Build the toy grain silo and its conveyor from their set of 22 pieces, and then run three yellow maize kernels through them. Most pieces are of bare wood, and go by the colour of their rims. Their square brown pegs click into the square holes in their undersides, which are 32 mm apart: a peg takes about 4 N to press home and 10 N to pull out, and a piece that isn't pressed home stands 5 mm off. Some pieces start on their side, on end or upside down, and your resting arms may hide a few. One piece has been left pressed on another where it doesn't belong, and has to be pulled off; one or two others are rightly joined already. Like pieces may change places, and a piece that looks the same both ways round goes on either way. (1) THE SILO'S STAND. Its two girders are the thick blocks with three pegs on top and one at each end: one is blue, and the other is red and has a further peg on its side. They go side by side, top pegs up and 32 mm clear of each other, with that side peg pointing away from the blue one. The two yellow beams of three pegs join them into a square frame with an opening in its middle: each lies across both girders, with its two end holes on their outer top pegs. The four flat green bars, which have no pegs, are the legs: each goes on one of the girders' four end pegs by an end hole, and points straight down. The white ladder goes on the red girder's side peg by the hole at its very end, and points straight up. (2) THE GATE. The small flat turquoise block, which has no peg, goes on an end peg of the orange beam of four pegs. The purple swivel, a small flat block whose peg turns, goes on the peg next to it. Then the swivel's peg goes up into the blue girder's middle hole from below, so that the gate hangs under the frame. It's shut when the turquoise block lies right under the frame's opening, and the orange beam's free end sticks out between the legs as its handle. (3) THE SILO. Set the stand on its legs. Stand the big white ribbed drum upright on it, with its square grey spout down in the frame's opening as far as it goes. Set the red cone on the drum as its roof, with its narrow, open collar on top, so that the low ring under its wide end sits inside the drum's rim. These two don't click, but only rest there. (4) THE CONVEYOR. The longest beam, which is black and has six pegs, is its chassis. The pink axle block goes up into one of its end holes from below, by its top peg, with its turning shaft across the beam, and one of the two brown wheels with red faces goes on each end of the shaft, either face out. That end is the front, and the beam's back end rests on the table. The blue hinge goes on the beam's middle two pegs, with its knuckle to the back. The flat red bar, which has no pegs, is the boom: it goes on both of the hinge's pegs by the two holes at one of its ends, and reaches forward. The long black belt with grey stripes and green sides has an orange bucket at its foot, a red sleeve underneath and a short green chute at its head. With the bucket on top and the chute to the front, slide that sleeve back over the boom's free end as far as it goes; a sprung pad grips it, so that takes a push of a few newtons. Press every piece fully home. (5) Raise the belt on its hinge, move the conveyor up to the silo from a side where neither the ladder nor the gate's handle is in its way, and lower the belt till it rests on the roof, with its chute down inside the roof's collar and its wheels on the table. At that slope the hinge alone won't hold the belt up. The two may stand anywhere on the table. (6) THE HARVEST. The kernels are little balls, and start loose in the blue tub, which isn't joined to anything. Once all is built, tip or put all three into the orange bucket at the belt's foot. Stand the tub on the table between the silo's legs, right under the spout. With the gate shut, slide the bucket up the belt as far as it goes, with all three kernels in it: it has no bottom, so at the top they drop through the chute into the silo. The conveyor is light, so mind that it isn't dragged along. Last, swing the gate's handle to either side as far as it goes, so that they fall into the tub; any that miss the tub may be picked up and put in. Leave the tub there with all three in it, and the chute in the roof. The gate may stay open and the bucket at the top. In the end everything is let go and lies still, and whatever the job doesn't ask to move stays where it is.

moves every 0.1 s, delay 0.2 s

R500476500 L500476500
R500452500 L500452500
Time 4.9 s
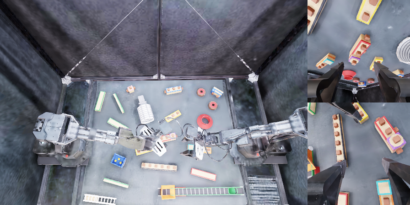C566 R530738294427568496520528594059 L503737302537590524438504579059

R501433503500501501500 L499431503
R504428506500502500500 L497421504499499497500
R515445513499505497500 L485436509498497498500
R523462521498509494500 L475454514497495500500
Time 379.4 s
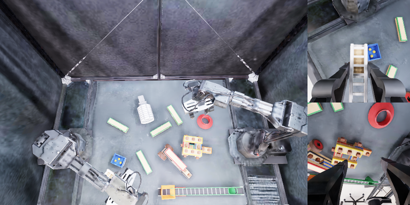C566 R549712324510599489596494528054 L452721260454581537555493583031

R470497489498501499500 L529498522503510501490
R465498486 L535497526503511501490
R474496488 L527497521503507500490
R474496488499500500500 L527497521503508500490
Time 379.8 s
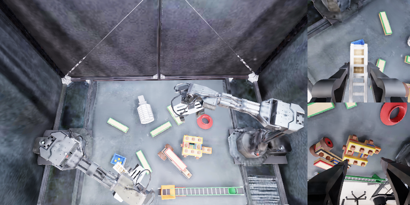C566 R539713320511598487596493527054 L462721267458579545566492575031

R470497488499501499500 L530497522503510500490
R465497486498501499500 L535497525503512500490
R475496488 L526497520503508499490
R475495488 L527498520503508499490
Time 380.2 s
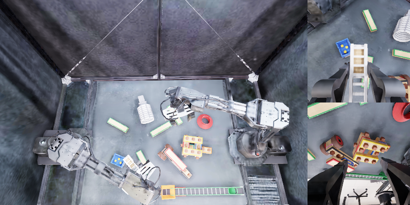C566 R529713316513598485596491526054 L471721274463577552575492565031

R471494488499501500500 L531499522503510500490
R466495486498501500500 L536500526503511500490
R475494488 L527499521502507499490
R475494488499500500500 L527500521502508499490
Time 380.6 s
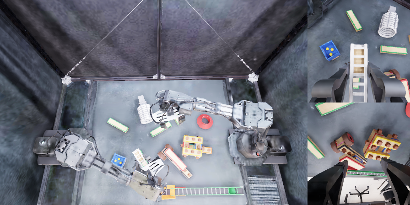C566 R518714313515597482596490526054 L481721281469575559583491555031

R471493488499501500500 L530502522503510500490
R468494485 L533503524503511499490
R476492487499500501500 L526501520503508499490
R488491491 L523500518502507499490
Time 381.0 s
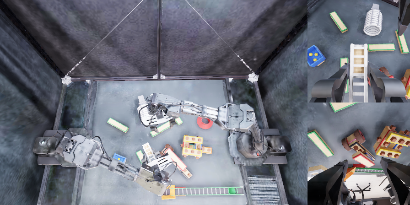C566 R510715309516597480596489525054 L490723286475573564589491545031

R497489496 L521500516502506499490
R500488499 L520500515502506498490
R501489499 L516499513502505498490
R501489499 L513498511501504499490
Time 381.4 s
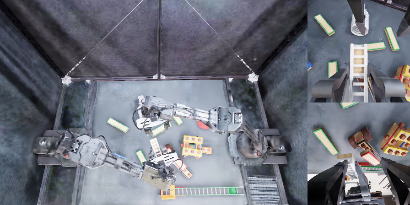C566 R504716306517596479596488525054 L498725293481571568593491535031

R501490498 L511498509501503499490
R501491498 L510497509
R501491499 L510497509501502498490
R500491499 L509497509
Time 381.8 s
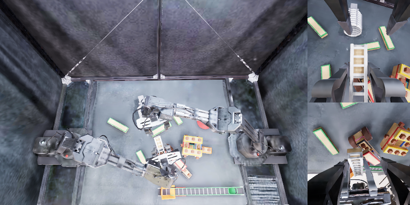C566 R504716306517596479596488525054 L502727296485570570595491529031

R500493499 L509496508501502498490
R500496499 L506496507
L504495505
L503494504
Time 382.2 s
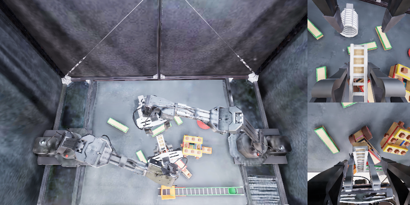C566 R504714306516597479596489525054 L505727297487569571596491527031

L502495504
L501495504
L501495504
L501495503
L501495502
L501496501
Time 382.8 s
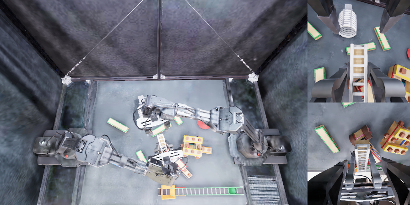C566 R504713306516597479596490525054 L506727298487569571596490527031

L501496500
L500496500
L500496500
L500496500
L499498500
L500499500
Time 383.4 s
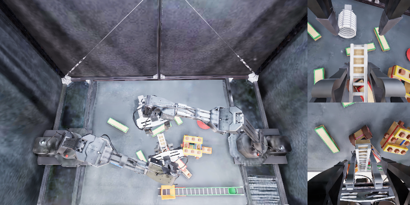C566 R504713306516597479596490525054 L506727299487569571596490527031

hold
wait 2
R503510497501501499500
R506519494
R506517493
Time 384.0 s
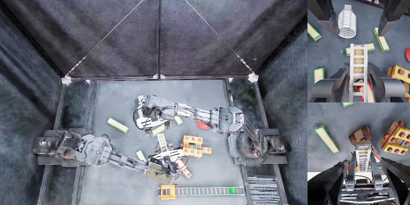C566 R504714306516597479596490525054 L506726299488569571596490527031

R505517493
R505517493
R504517495
R503512495
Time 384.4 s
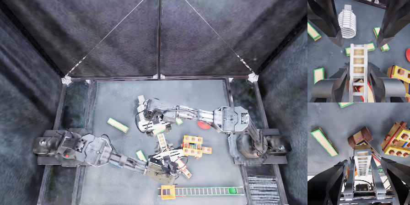C566 R505719304516597480597489523054 L506726299488569571596489527031

R503511496
R503510496
R503510496
R503509495
